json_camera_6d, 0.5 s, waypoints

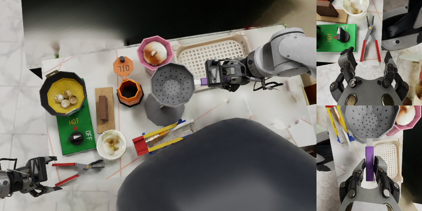R 171 -75 872, -57 20 80, -10 -98 18, 24. L -324 218 925, 73 -4 69, 24 95 -20, 83. Camera 1011, 0 -21 -98
{"right": {"position": [0.171, -0.075, 0.872], "rotation": [-0.815, -0.026, -0.579, -0.096, -0.979, 0.179], "gripper": 0.024}, "left": {"position": [-0.324, 0.218, 0.925], "rotation": [0.645, -0.305, -0.701, 0.235, 0.952, -0.197], "gripper": 0.083}}

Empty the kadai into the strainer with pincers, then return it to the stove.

{"right": {"position": [0.107, -0.089, 0.880], "rotation": [-0.810, 0.038, -0.585, -0.188, -0.962, 0.197], "gripper": 0.000}, "left": {"position": [-0.324, 0.220, 0.926], "rotation": [0.645, -0.305, -0.701, 0.233, 0.952, -0.200], "gripper": 0.084}}
